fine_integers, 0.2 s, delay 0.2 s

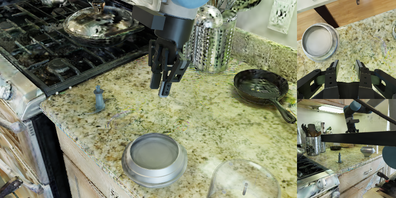R 475 -12 163, -30 -4 -95, 24 97 -11, 35. Camera 86 -433 552, 52 61 -60, 76 -64 0
47456,-1179,16323,-3633,-28194,1067,3482

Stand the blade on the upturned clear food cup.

43972,14546,15394,-7370,-30360,109,4588
